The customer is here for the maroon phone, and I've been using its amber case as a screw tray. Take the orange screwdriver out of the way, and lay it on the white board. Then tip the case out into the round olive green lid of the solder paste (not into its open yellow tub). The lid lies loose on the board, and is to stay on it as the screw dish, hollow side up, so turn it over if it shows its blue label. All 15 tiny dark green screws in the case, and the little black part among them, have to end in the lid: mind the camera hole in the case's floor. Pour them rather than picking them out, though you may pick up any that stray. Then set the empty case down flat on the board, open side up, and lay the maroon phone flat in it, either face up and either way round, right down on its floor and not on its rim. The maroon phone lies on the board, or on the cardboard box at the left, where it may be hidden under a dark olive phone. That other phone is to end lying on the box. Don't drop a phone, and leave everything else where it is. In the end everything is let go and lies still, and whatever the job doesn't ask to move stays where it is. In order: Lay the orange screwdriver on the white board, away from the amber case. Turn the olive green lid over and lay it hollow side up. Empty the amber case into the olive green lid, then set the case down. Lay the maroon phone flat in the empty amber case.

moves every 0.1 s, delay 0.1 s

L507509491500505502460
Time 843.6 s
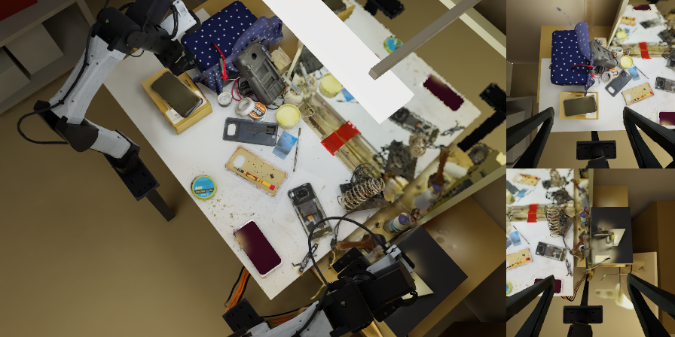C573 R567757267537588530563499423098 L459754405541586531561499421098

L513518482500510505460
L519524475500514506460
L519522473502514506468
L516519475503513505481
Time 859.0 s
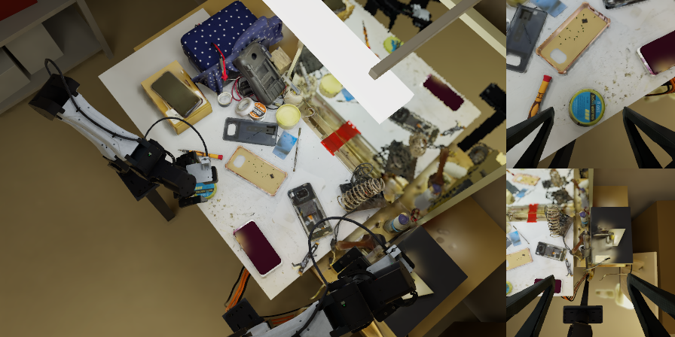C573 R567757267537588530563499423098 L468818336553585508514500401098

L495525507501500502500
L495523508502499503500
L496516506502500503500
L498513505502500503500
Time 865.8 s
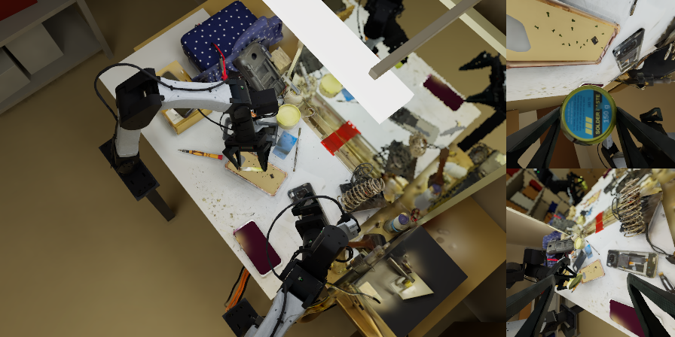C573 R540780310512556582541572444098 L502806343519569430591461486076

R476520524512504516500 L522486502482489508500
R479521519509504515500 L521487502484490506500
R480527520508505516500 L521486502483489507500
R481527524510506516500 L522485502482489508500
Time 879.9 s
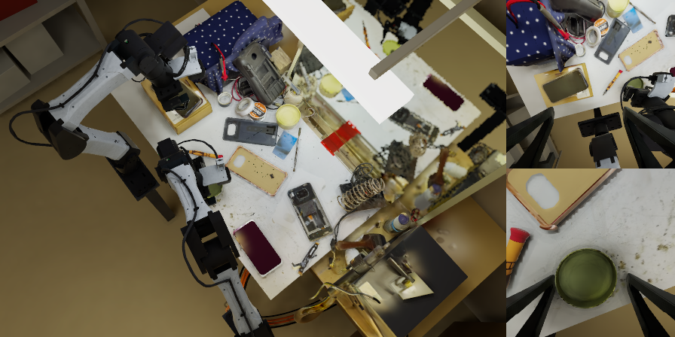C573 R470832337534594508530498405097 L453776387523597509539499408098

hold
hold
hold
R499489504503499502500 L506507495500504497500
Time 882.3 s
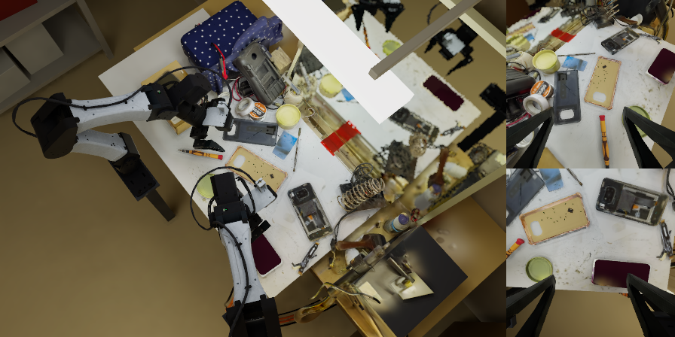C573 R501804312523594527567505426097 L486805367569570481474500403098

R535463479507482496500 L505536465493518496500
R535464477507482495500 L504535465493518496500
R534466476506482495500 L501534466493517498500
R533466475506481495500 L499531467494516499500
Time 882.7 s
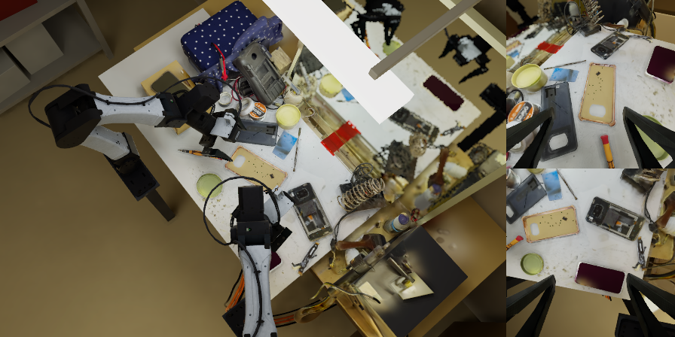C573 R512797305520593532576506436097 L492812362573562471461504408098

R532467475506481495500 L498529469494515499500
R531468474506480495500 L493523474494512501500
R530468474506480494500 L487519478494509504500
R529467476507479494500 L486514481495507504500
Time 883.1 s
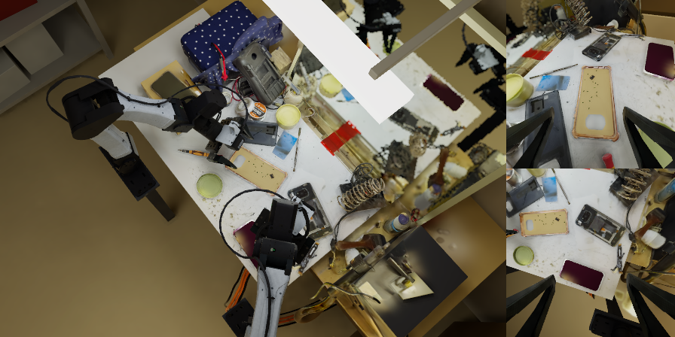C573 R524791297516592535584506446097 L496817359573558463452505412098

R529464478508479493500 L487513482495506504500
R528459480510478493500 L487513483495505504500
R528457481511477492500 L487513483495505504500
R527457481511477491500 L489511487496503503500
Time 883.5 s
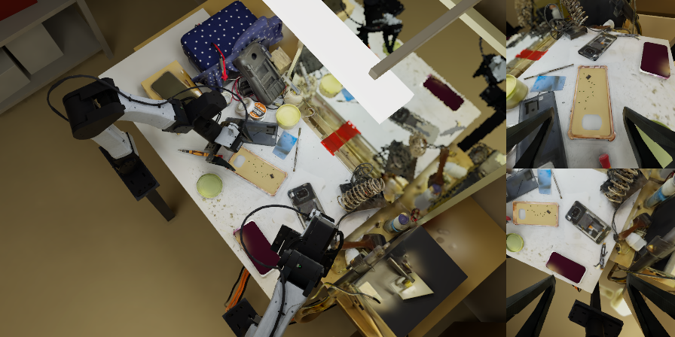C573 R535787287510593535590507457097 L495818357571558460449503414098

R525460483511477490500 L494506492498502502500
R521465487510479490500 L497502496
R517469490509481490500
R510473495508485490500
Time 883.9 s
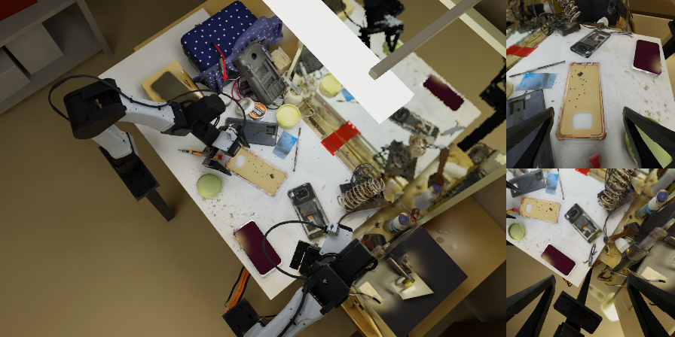C573 R544780281504591540595509471097 L493820354569558457447500415098

R508474495508488490500
R508475493507490491500
R510475493506492491500
R509476494506493491500
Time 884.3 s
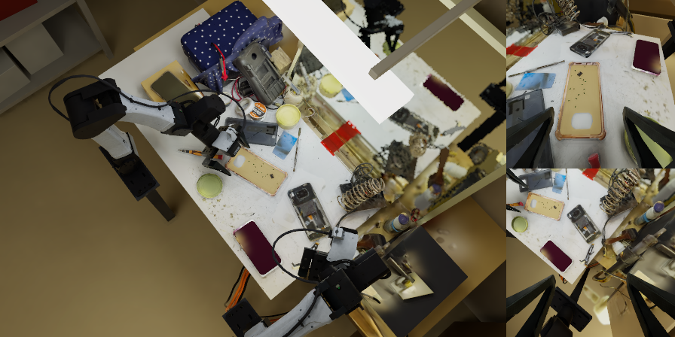C573 R547778278501590543598508480097 L493820354569558457447500415098

R507477494506494491500
R506477494506495491500
R506478494505495492500
R507478494505495492500
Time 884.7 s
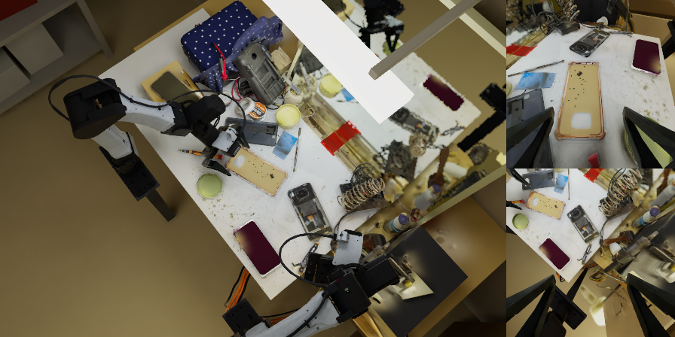C573 R549776277500590544599508485097 L492820354569559457447500415098

R505479496505496492500
R503480497505497491500
R501481498505498492500
R500482497505499492500
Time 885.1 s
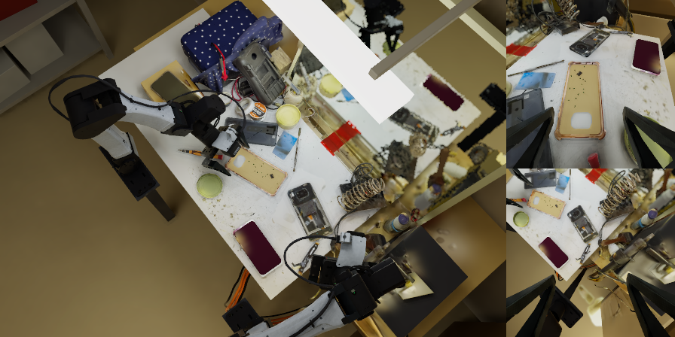C573 R551776276499589545599507488097 L492820354569559457447500415098

R500482498505499492500
R499482497504499493500
R499483498504499493500
R499488498503500495500
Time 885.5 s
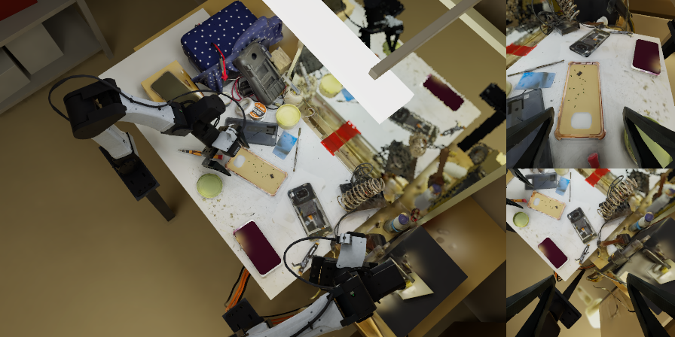C573 R551773276501589547599505489097 L492820354569559457447500415098

R499494499
hold
hold
hold
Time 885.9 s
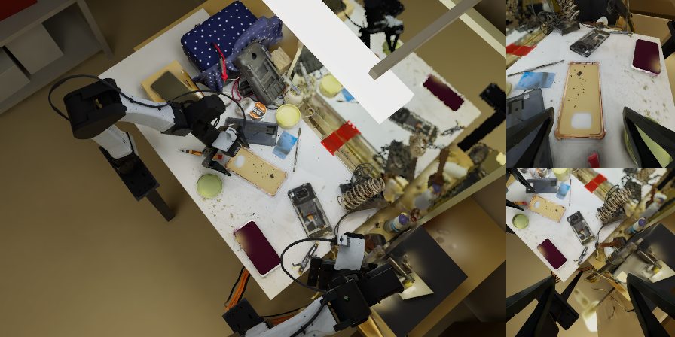C573 R551771276504587548599501489097 L492820354569559457447500415098

hold
L506508501
L510515501
L511521501
L508522501499500503500
L507517501
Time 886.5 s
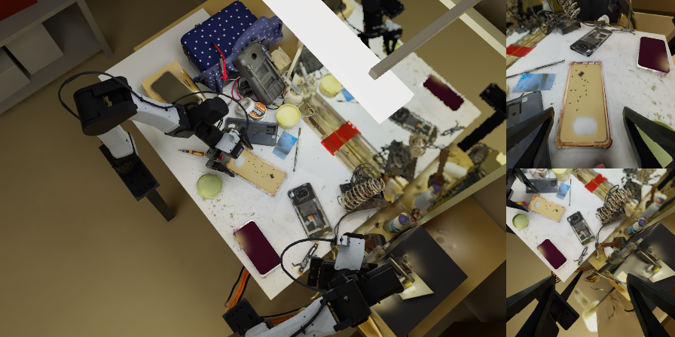C573 R551771276504587548599501489097 L495823354569558457446501416098

L507513502
L508511502
L507510502
L507510502
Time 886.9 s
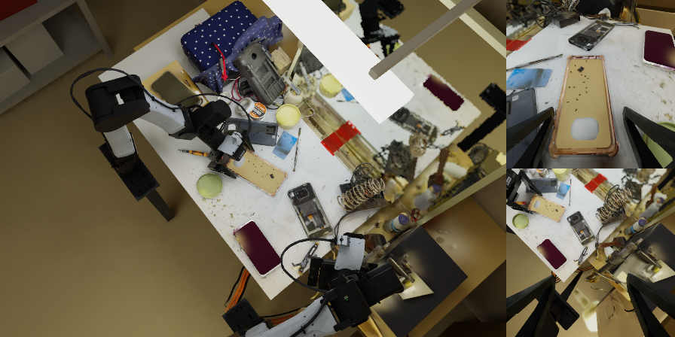C573 R551771276504587548599502489097 L496828354568559457446500416098

L507509503
L507509503
L506506502
L505505502
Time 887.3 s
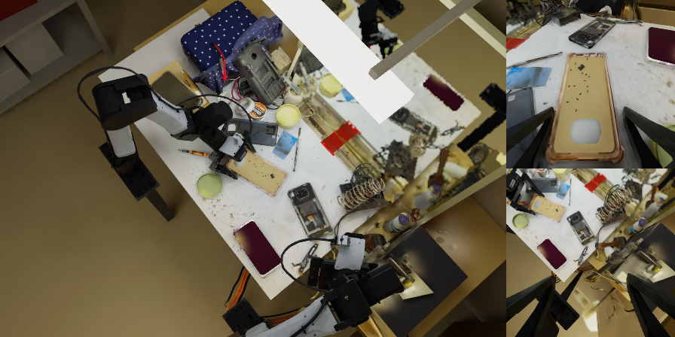C573 R551771276504587548599502489097 L497830354569558457446501416098

L504505502
L504505502
L504504502
L504504502
L503503501
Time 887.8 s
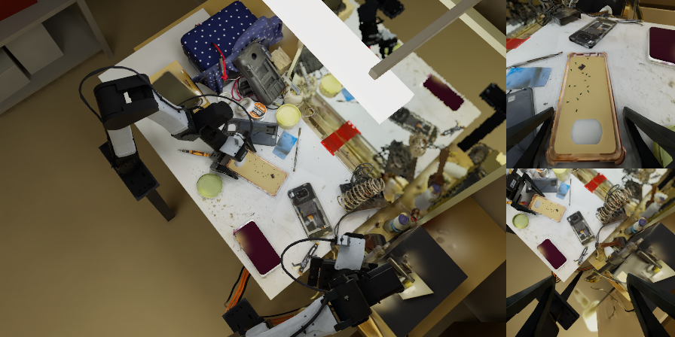C573 R551771276504587548599502489097 L497831354568559457446501416098

L505499502
L504499502
L502499501
hold
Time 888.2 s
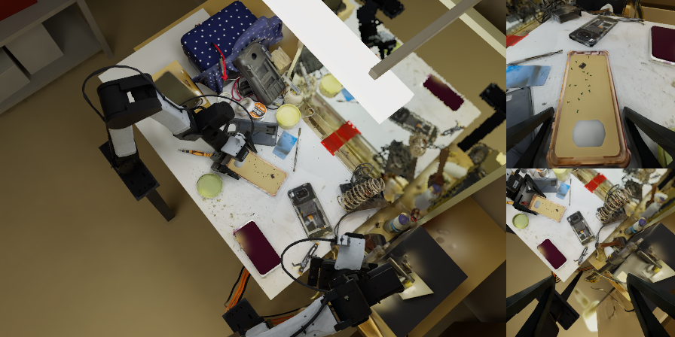C573 R551771276504587548599502489097 L498831354568559457446500416098

hold
L501499501500500499494
L501499501500500500494
L500499500500500500488
L501499500500500499488
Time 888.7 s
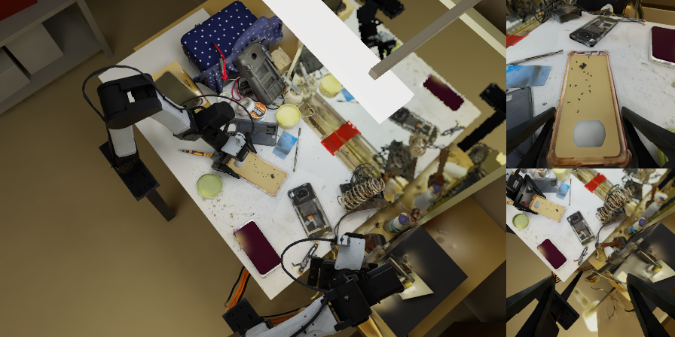C573 R551771276504587548599502489097 L498831354568559457447500415091

L500499500500500499488
L500500500500500499494
L499500500500501500488
L499500500500501500494
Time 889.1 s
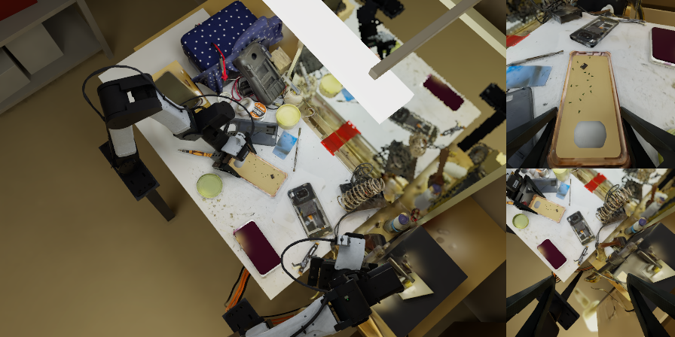C573 R551771276504587548599502489097 L498831355568559457447499415087

L499500500500501500494
L500492500501500497494
L500484500502500494504
L500474500502500494500
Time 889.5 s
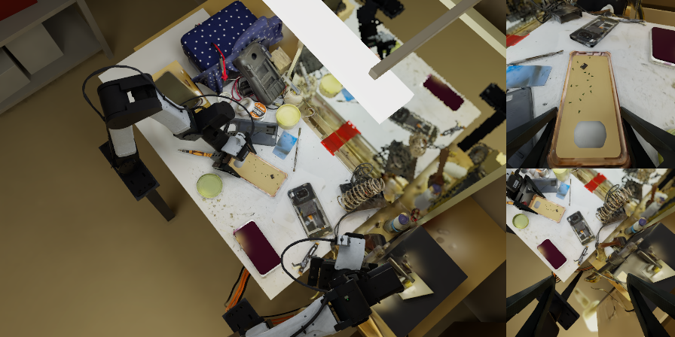C573 R551771276504587548599502489097 L498831355568559457447500415087

L499466500502501495500
L492474493500495500500
L490480488500490502500
L482487481498483506500
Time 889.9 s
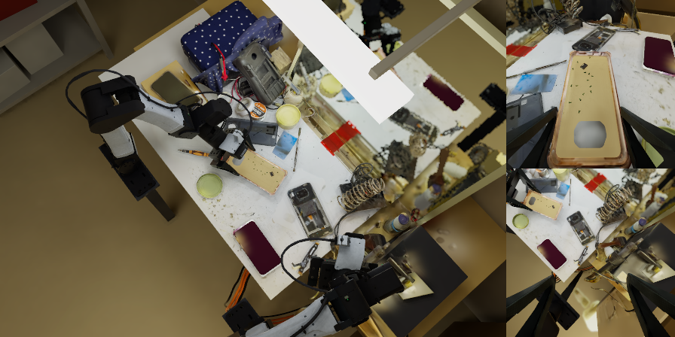C573 R551771276504587548599502489097 L498823353571557459448502415087

L473495478496477510500
L469498478495472511500
L468497482496469510500
L468497485496466509500
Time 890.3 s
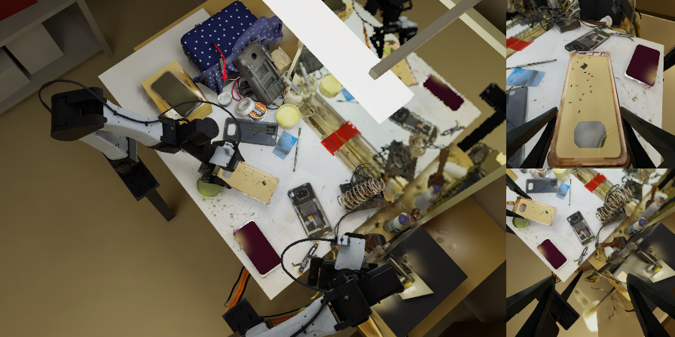C573 R551771276504587548599502489097 L489819342571562468461497408087

L469496489496464507500
L481498501497470504500
L481497504497469503500
L476498499497469504500
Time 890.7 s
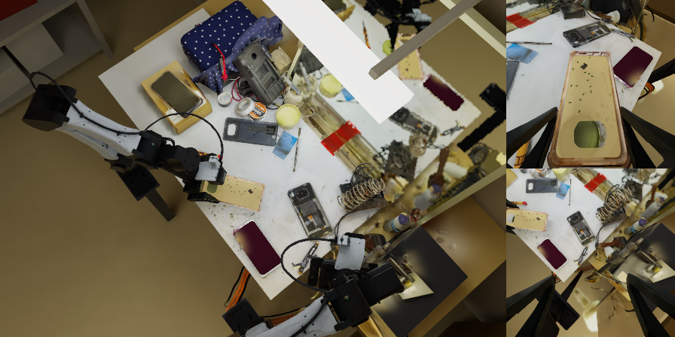C573 R551771276504587548599502489097 L479817333571568481482492402087

L482493498496475501500
L487482498494472497500
L484476494493472496500
L486475491492475495500
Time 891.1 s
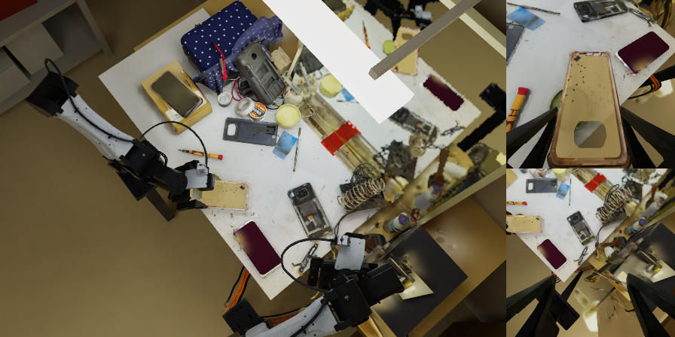C573 R551771276504587548599502489097 L468820330564577495501492400087

L486472492489473495500
L481472491487473497500
L487475492487477496500
L494476493485479496500
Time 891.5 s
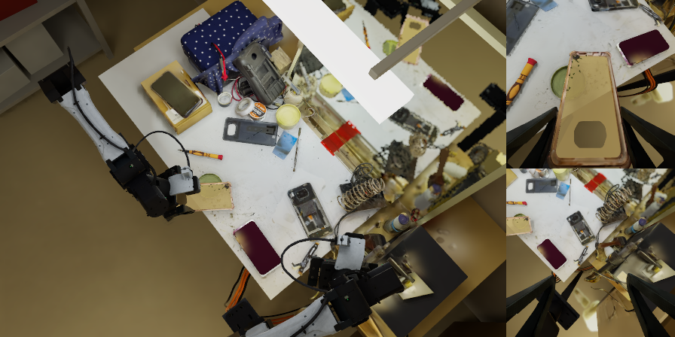C573 R551771276504588548599502489097 L458816326560580503518489402087

L494478496485481498500
L493478495484484501500
L493478493483485501500
L494479491481485503500
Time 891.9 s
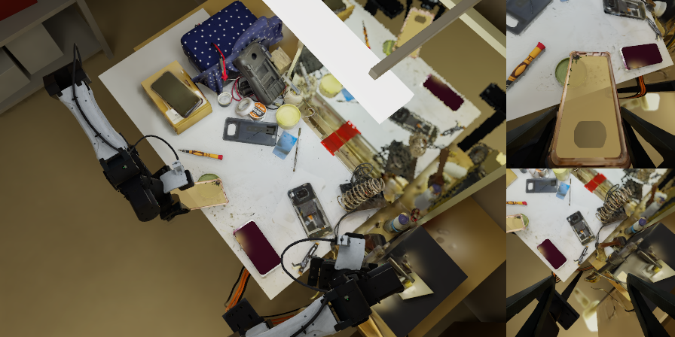C573 R551771276504588548599502489097 L454811325557582503535479409087

L495480491481485504500
L498481493480484504500
L501481494479482504500
L506482498479480505500
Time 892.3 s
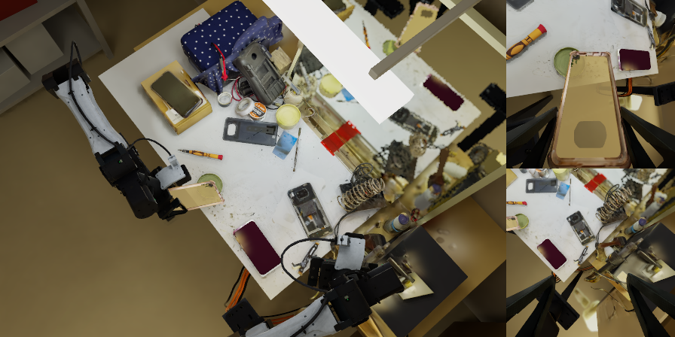C573 R551771276504588548599502489097 L452807323552585497548467419087

L509483499479480505500
L510484501479481504500
L510484501478482503500
L510484501479484501500
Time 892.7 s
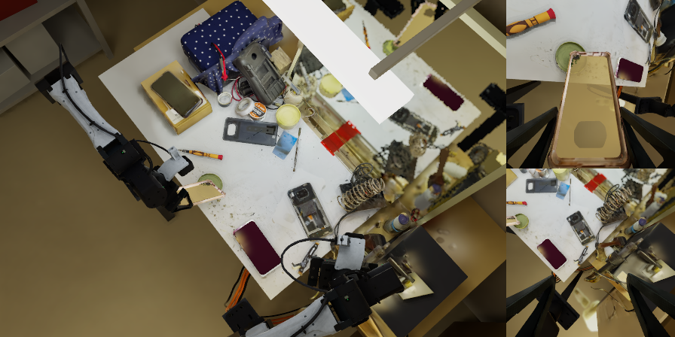C573 R551771276504588548599502489097 L455804323548587491566457439087

L509484501480486500500
L506487500486491500500
L503490499492496499500
L502492497495498499500
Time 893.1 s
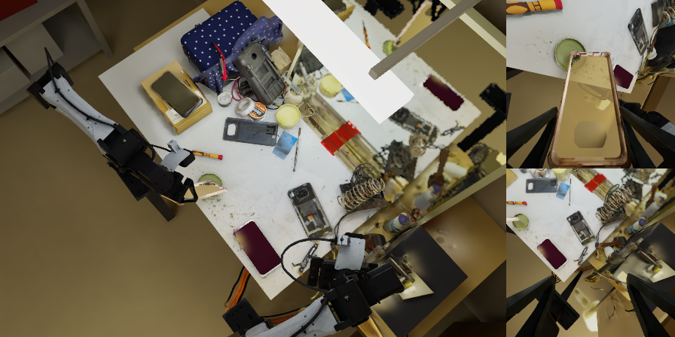C573 R551771276504588548599502489097 L457802324548586483574450455087

L503492499497498498500
L504492500497498498500
L504492500498498497500
L504492500498499497500
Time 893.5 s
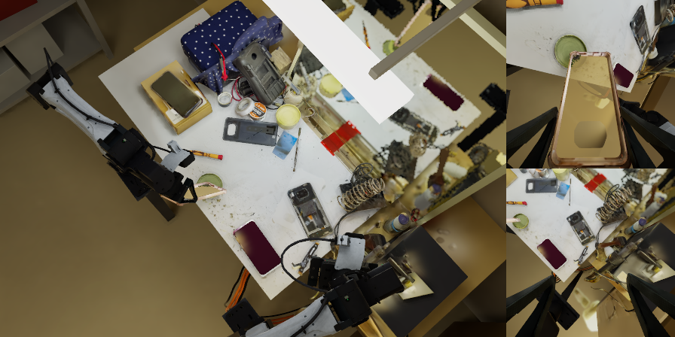C573 R551771276504588548599502489097 L457802324547586482575450457087

L503493500
L502496500
hold
hold
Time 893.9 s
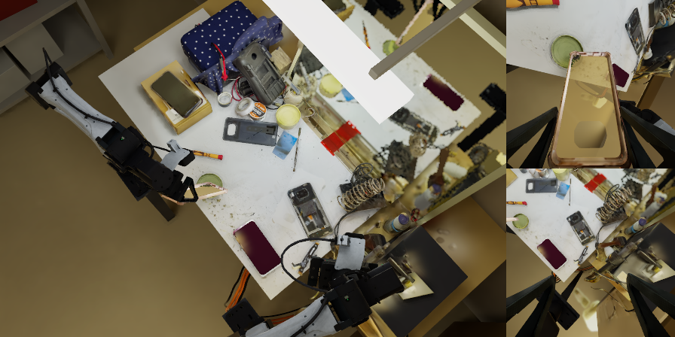C573 R551771276504588548599502489097 L457800324549585480574448458087

hold
L503500500496498503500
L505499500492496507500
L507499498486496511500
L507500495482497515500
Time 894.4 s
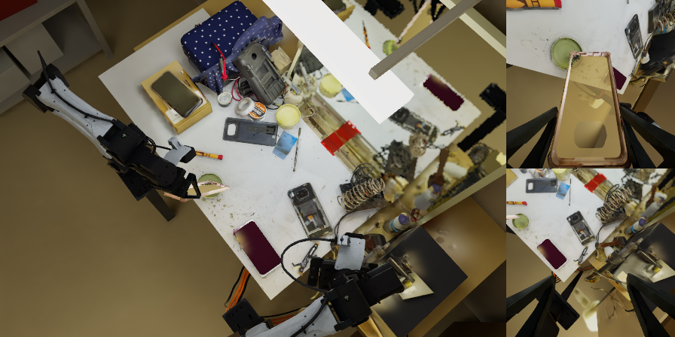C573 R551771276504588548599502489097 L459799325548585479578447466087

L507501497480500517500
L508499498479502518500
L506497502476505516500
L504496503474506514500
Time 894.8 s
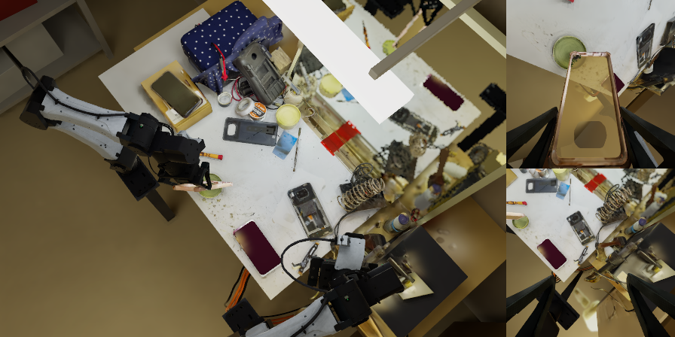C573 R551771276504588548599502489097 L465799330536588469589458484087

L500495505472508508500
L499494505470510502500
L498494504470510498500
L499493503471509496500
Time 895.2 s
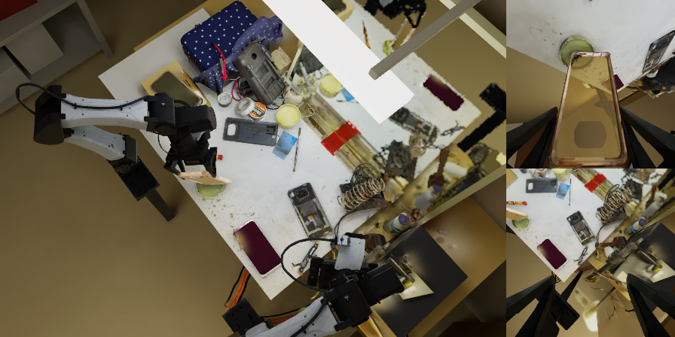C573 R551771276504588548599502489097 L466800337526582449595468496087

L500492501474507494500
L501492501477506493500
L501494500480504493500
L502495502481502493500
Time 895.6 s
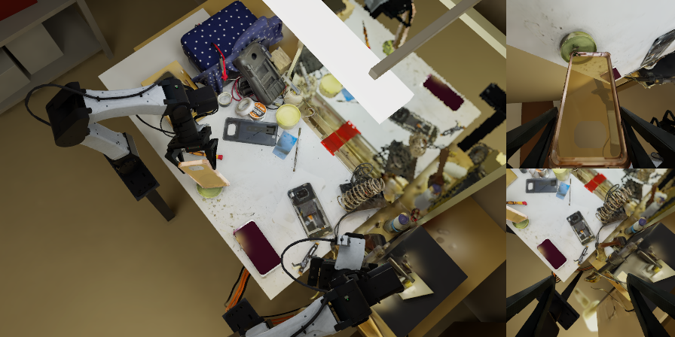C573 R551771276504588548599502489097 L466801341524569432595469502087

L501495503481500494500
L501497504481499495500
L501497504482498494500
L501498505483497493500
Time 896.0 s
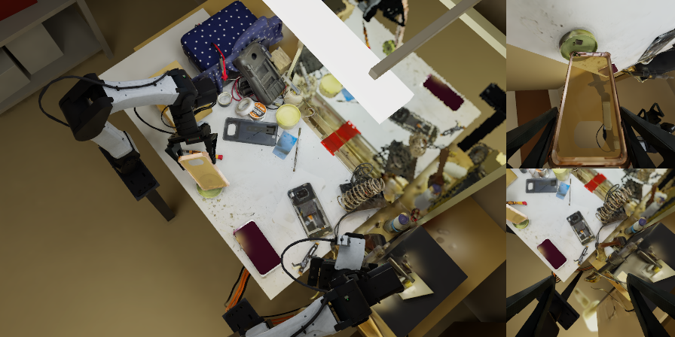C573 R551771276504588548599502489097 L465802345526557422595470510087

L502496501487498493500
L501498500488498494500
L500498500487497495500
L499500501487497497500
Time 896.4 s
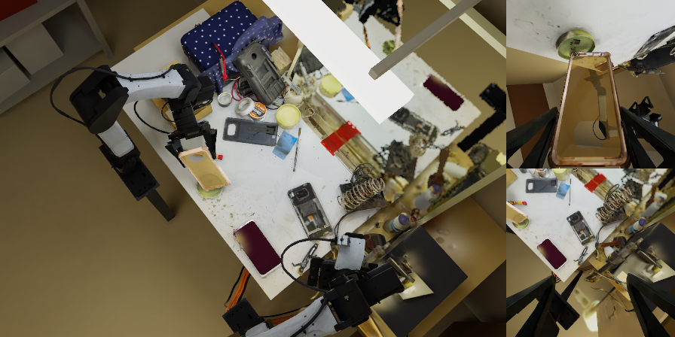C573 R551771276504588548599502489097 L466802347530548417594468515087

L499500501487497497500
L499500501487496496500
L500501502487495496500
L500499500490496496500
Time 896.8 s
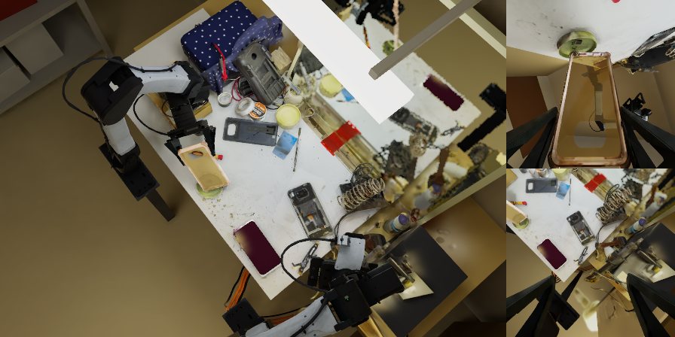C573 R551771276504588548599502489097 L465803349532539414593470521087

L500498497492497497500
L500497495494498498500
L500497494494498499500
L499497494494498500500
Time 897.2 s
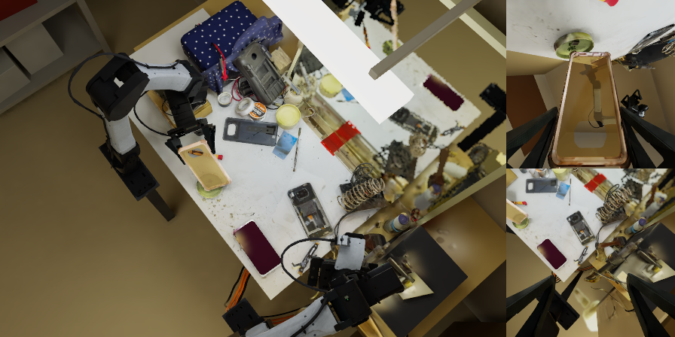C573 R551771276504588548599502489097 L465804350534536413592467522087

L499498494494498501500
L499499495495498501500
L498500495496499501500
L498500496497499501500
